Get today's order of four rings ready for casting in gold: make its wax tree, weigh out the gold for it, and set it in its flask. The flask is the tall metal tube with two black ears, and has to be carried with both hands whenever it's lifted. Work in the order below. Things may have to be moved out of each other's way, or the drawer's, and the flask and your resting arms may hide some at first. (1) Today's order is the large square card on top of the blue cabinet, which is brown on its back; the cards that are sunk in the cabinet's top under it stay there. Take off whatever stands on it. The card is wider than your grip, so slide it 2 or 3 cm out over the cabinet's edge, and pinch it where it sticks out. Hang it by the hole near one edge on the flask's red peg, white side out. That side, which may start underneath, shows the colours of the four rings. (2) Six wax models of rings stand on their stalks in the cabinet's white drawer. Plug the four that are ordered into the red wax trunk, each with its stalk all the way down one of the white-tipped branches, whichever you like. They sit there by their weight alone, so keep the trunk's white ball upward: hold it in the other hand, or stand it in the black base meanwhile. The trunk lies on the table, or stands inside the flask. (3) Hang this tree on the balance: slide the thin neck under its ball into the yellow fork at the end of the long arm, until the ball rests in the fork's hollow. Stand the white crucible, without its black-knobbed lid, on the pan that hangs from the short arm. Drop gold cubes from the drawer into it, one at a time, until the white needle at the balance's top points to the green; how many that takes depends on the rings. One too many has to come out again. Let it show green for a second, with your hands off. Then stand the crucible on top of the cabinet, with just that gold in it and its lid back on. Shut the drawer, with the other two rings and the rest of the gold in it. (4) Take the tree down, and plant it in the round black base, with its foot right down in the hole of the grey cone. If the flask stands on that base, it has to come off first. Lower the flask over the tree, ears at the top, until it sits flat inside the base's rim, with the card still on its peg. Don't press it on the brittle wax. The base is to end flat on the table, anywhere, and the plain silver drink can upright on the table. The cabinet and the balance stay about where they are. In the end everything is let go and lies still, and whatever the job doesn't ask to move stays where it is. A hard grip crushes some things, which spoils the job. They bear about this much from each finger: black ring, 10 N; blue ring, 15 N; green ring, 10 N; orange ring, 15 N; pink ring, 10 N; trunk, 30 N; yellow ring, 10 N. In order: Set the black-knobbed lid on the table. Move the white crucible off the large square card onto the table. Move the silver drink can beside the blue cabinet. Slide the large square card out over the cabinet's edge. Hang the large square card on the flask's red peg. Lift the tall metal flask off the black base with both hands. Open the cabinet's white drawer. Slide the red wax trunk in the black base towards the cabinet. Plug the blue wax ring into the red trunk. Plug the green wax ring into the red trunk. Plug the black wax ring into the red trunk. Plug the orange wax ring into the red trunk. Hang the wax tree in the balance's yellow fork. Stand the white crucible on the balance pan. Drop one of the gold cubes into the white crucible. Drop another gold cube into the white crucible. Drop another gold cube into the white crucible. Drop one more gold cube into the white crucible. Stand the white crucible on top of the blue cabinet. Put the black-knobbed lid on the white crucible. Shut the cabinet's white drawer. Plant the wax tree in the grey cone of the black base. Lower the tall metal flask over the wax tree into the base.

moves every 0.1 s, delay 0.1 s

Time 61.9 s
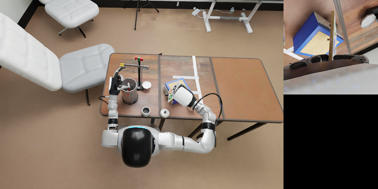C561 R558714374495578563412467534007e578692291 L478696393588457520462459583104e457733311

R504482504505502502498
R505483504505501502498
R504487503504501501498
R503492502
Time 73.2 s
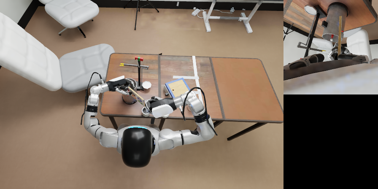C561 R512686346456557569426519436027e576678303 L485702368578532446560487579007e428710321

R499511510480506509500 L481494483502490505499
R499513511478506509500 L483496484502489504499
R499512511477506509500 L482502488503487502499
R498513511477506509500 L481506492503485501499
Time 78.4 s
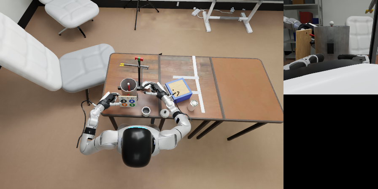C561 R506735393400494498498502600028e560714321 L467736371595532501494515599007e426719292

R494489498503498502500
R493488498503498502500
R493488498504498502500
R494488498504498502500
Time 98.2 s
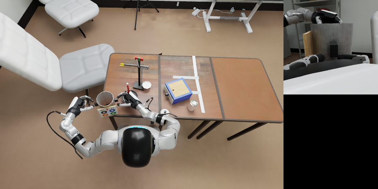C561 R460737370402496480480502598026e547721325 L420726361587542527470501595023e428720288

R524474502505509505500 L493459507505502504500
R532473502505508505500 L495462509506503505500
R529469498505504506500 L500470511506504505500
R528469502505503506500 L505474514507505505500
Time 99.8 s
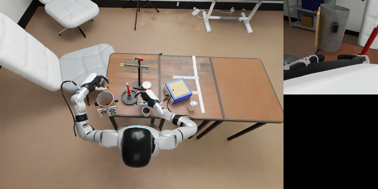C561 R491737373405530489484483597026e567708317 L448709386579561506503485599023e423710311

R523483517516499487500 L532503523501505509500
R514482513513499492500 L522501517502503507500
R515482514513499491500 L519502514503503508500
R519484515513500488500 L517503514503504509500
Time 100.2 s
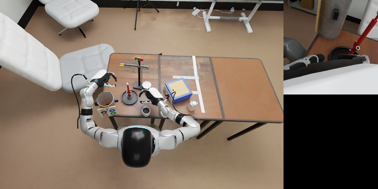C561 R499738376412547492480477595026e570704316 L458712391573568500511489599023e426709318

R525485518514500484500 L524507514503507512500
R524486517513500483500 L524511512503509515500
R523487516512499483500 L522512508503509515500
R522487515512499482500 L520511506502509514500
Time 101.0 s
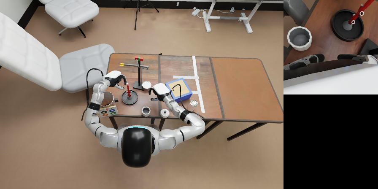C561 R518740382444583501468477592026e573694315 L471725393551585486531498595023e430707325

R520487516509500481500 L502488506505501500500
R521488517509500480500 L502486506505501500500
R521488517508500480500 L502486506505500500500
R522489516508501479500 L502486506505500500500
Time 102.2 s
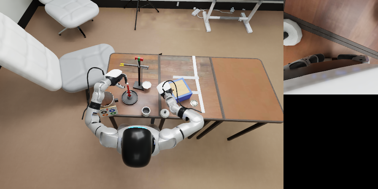C561 R541748388510599507462498593026e571691320 L472722394550586489532494594023e430707326

R505486516508498494500
R503488513506498496500
R502488512506498496500
R502489512505498496500
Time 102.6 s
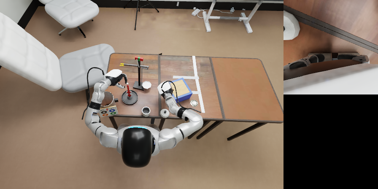C561 R544748390517598509463498593026e570692321 L472722394550586489532494594023e430707326

R503490513506499495500
R503489513506499496500
R501488511505498497500
R501487510504498499500
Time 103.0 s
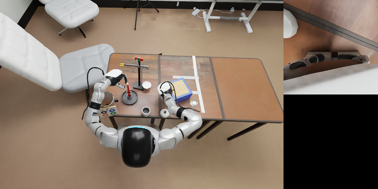C561 R544749390522597510462499593026e569693322 L472722394550586489532494594023e430707326

R501487510504499499500
R501488509504499500500
R501487509504499500500
R500487509504499500500
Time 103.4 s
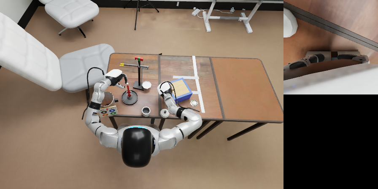C561 R545749391523597510462499592026e569693322 L472722394550586489532494594023e430707326

R500489508504499500500
R499491506503499500500
R497494504
R497496503
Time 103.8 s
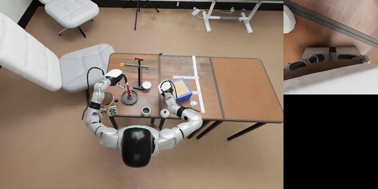C561 R546747392523596513462497592026e569692322 L472722394550586489532494594024e430707326

R498498502
R498499501
hold
hold
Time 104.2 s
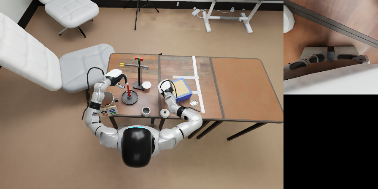C561 R545746393523596513461496592026e569692322 L472722394550586489532494594024e430707326

R500506500
R501512501500501501500
R504517501
R506519501
R505514500
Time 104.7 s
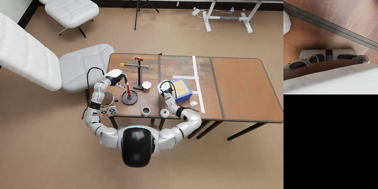C561 R545750394522596514461495592026e569694322 L472722394550586489532494594024e430707326

R503508498
R504506498
R504508498
R504508498
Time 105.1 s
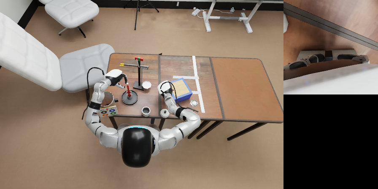C561 R545751394522596515462495592026e568695323 L472722394550586489532494594024e430707326

R502507497
R501506496498501500476
R501505496498501500476
R501504497499501500490
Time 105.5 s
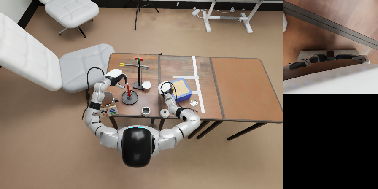C561 R546752394523596514462495592019e568696323 L472722394550586489532494594024e430707326

R500504497499501500495
R500503498499500500495
R501503498499500500495
R501503498
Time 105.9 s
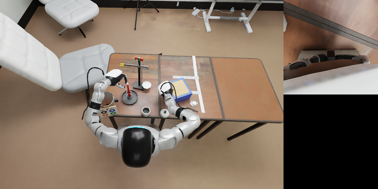C561 R546752394523596515463495593016e568696323 L472722394550586489532494594024e430707326

R501503498
R492503494
R482503490
R476502487
R472503486
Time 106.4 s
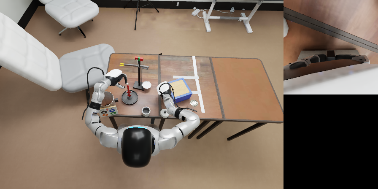C561 R544752393522596515463494593016e568696323 L472722394550586489532494594024e430707326

R472502486
R473503486
R475502486
R475502486
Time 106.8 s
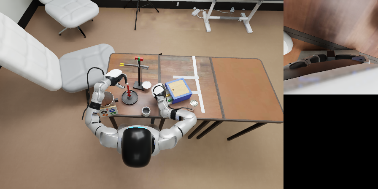C561 R533752389522596515463494593016e564699327 L472722394550586489532494594024e430707326

R475502486
R475502486
R483502490
R486502491
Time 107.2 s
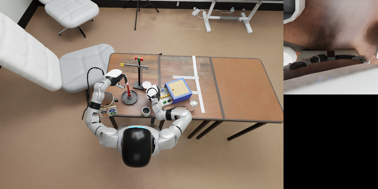C561 R524753386522596515463494593016e559701331 L472722394550586489532494594024e430707326

R489501492
R491501493
R491501493
R492501494
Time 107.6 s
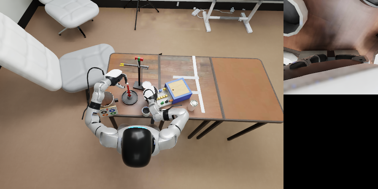C561 R520753384522596515462494592016e555702333 L472722394550586489532494594024e430707326

R493501494
R494501495e495505501
R495501496
R495502495
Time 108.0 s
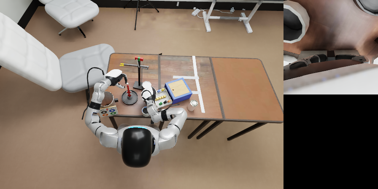C561 R517753383522596515462494592016e553703334 L472722394550586489532494594024e430707326

R496501496
R498501497
hold
hold
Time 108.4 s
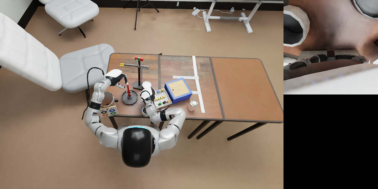C561 R515753382522596515462494592016e552704334 L472722394550586489532494594024e430707326

hold
R500501498
hold
R499500499500500500516 L495503502499502501500
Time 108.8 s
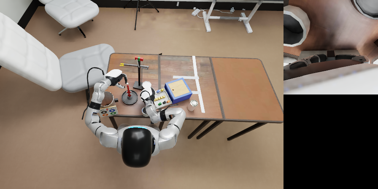C561 R515753382523596515463495593016e552704334 L472722394550586489532494594024e430707326

R499500500500500500516 L490507504498503501500
R498489499500500500508 L491509505498505500500
R496477500 L496508503498506499500
R496473500 L503505502499507499500
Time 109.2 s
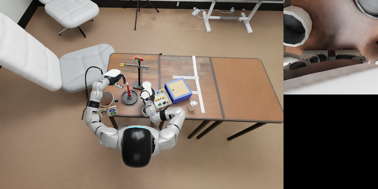C561 R516751381524596513464497593019e552703335 L468725396549586486535496594024e431706327

R497475501502499502500 L507505500498508498500
R504480501502498503500e513492495 L510504498499508498500
R509482503502498503500e521493490 L511503497499508498500
R510484503502496504500 L512502496499508498500
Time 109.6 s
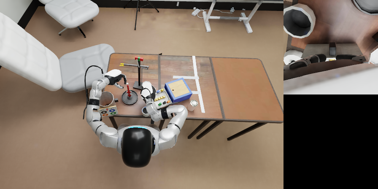C561 R517745380523596513464496593019e554698335 L469727396549585481541497591024e433705330

R509484503502495504500 L512501497499508498500
R515486502502495505500 L509500497499506498500
R517486502502495506500 L506499498499503499500
R525490502503497508500 L504497498
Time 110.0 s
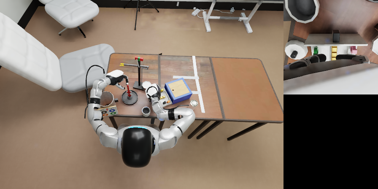C561 R525741380520597514462495592019e563695328 L472729396549584477547498588024e434705331

R527494502504497509500 L504496499
R525501501505496510500 L505496499
R528503503505498510500 L504497499
R517500504505498508500 L503498499
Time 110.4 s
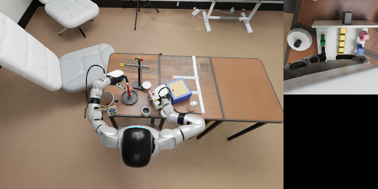C561 R537742379511598515462490592019e573692316 L472728395549584476547498588024e434704331

R513501505505499506500 L502498499
R512503504505500506500
R516506503505502505500
R514502504505502504500
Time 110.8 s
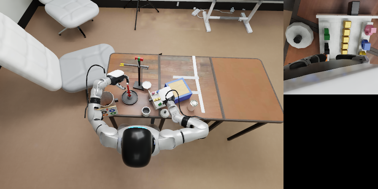C561 R542745378505598518462485591019e575691309 L473728395549584475548498588024e434704331

R509499504504501503500
R508499504504501503500
R508500503504501503500
R508501503504501503500
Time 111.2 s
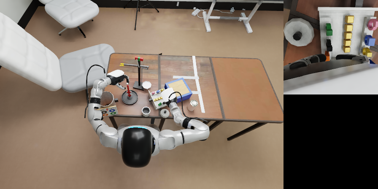C561 R545747378502598521464481591019e576691307 L473728395549584476548498588024e434704331

R508500503503501502500
R508500503503501502500
R508500503503501502500
R506499503503501502500
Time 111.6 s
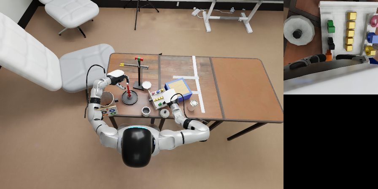C561 R547749378500597522465479591019e576692306 L473728395549584476548498588024e434704331

R504496503503501501500
R502495503
R502495503
R502495503
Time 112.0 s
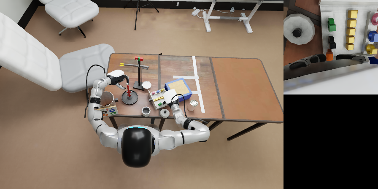C561 R548750378500597523465478591019e576692306 L473728395549584476548498588024e434704331

R501496502
R501496502
R501498502
hold
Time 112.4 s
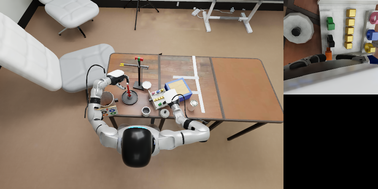C561 R549749379499597525465477591019e576692306 L473728395549584476548498588024e434704331

hold
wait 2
L503506499
L507511498
L509515497
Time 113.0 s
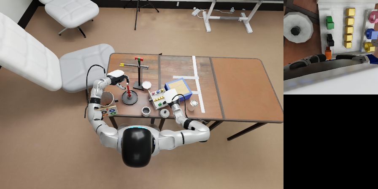C561 R549749379499597525466476591019e576692306 L473728395549584476548497588024e434705331

L510519496
L507514497
L504508499
L502507499
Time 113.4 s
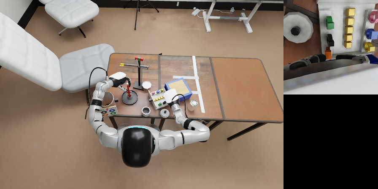C561 R549749379499597525466476591019e576692306 L476732394549584476548497587024e434707330

L503509499
L502508499
L501507499
L500506499500500501473
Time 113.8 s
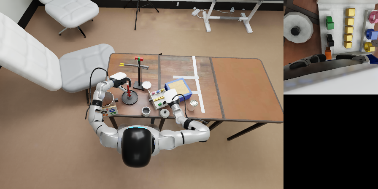C561 R549749379499597525466476591019e576692306 L477732394549584476548497587024e434708329

L500505499500500501473
L500505500500500501495
L500505500500500500495
L500505499500500501495
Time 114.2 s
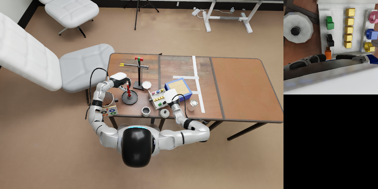C561 R549749379499597525466476591020e576692306 L477733394549584476549496587011e434708329

L500504498
L501503497501499502495
L502502496502499502495
L503501495502499503495
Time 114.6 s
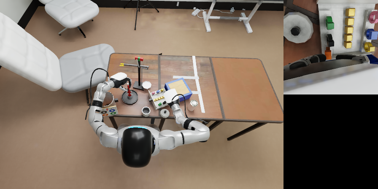C561 R549749379499597525466476591020e576692306 L478733393548585478549495587011e434709329

L508501494
L513501494501498502495
L520500493501497501495
L526500493
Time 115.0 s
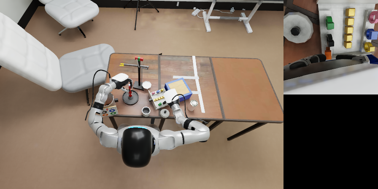C561 R549749379499597525466476591020e576692306 L480733392547586481547494588011e434711327

L519501495
L515500497500498500495
L513500497500497501495
L515500496
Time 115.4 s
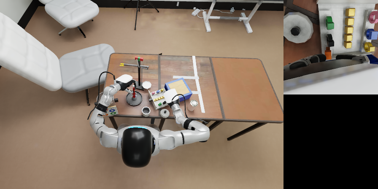C561 R549749379499597525466476591020e576692306 L487733390548586482545493589011e436713327

L512500497500498501495
L510500498
L509500498
L508500498501499500495
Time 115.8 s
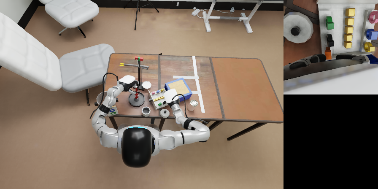C561 R549749379499597525466476591020e576692306 L492733388548586483543494590011e438715327

L508500498
L509500498501499501495
L505500500
L503500500
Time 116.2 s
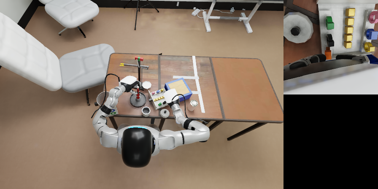C561 R549749379499597525466476591020e576692306 L494733388548586484542494591011e439716327

hold
hold
R500503499
R500506499
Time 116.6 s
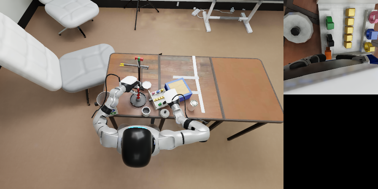C561 R549749379499597525466476591020e576692306 L495733388548586484541493591011e439716327

R501505500
R502506500
R502508498500500500500
R501508497
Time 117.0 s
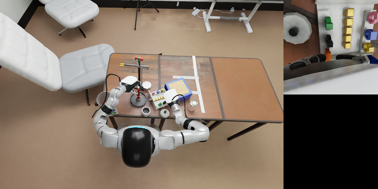C561 R548749380498596527466474590020e576693306 L495733388548587484542493591011e439716328

R502512496
R502515495497501500500
R503515494496501500500
R502515491495501499500
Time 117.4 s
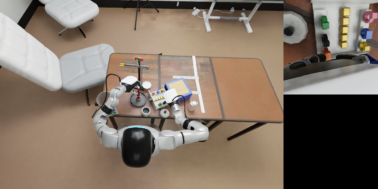C561 R548749381497595531466470589020e576694307 L495733388548587484542493591011e439716328

R502515490494500499500
R502515490494501499500
R501509494496500500500
R501503498499500500486
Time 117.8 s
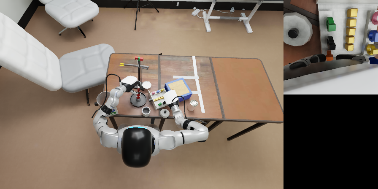C561 R549752379498596526466475590020e576695307 L495733388547587484542493591011e439716328

R501502498499500500486
R502501499499500500494
hold
hold
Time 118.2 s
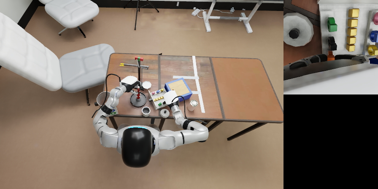C561 R549753379498597525466475591014e576695306 L495733388547587484542493591011e439716328

hold
hold
hold
hold
hold
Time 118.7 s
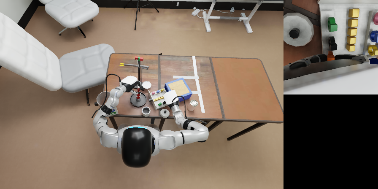C561 R549753379497597525466476591014e576694306 L495733388547587484542493591011e439716328

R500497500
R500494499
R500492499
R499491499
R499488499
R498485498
